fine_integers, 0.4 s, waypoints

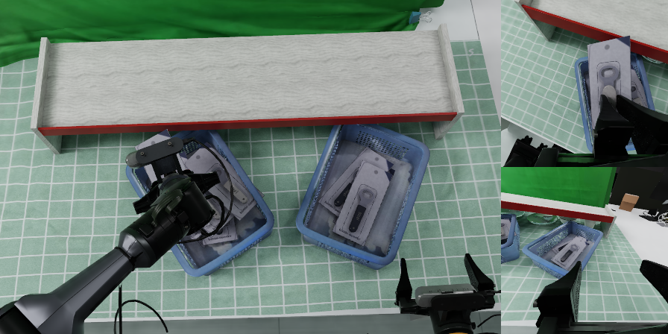R 174 -309 141, 92 -4 -39, 3 -99 16, 100. L 319 143 154, 41 21 -89, 38 -93 -4, 20. Camera 28 11 1024, 35 -1 -94, -2 -100 0
17444,-30919,14052,25155,1739,16613,9980,31865,14305,15413,-28765,-5472,-6910,1968

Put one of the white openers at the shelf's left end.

17444,-30921,14054,25153,1740,16612,9980,31841,14233,16155,-28784,-5375,-7201,1484
